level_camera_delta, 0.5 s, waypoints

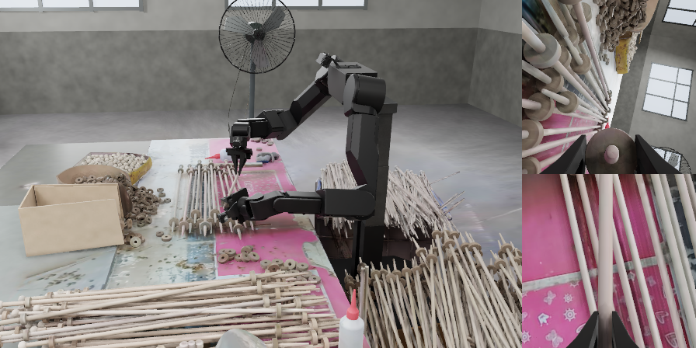R -90 690 1911, -6 85 -53, -100 -1 9, 9. L -118 687 1592, -69 23 69, -26 -96 6, 33. Camera 811, 0 34 94, 100 0 0

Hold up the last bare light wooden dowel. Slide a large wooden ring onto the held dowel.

R500499499500500500491 L500501505500499500467
